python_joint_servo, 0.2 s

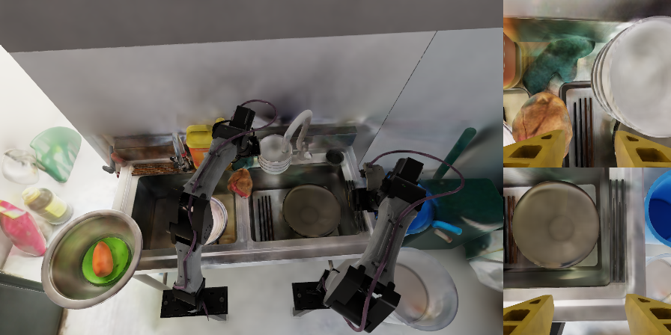R joints -36 71 70 -69 -14 -33, 233 -328 387, 41 1 -91, 1 -100 -1, 50. L joints -23 116 109 -54 3 -25, 457 9 362, 43 -23 -88, -3 -97 24, 32. Camera -101 11 1140, 53 0 -85, -5 -100 -2
right.servo_j([-0.623, 1.235, 1.216, -1.207, -0.250, -0.582])
right.gripper.move(0.050)
left.servo_j([-0.405, 2.017, 1.901, -0.951, 0.045, -0.437])
left.gripper.move(0.032)

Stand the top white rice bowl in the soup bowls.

left.servo_j([-0.418, 2.054, 1.988, -0.966, 0.055, -0.438])
left.gripper.move(0.031)
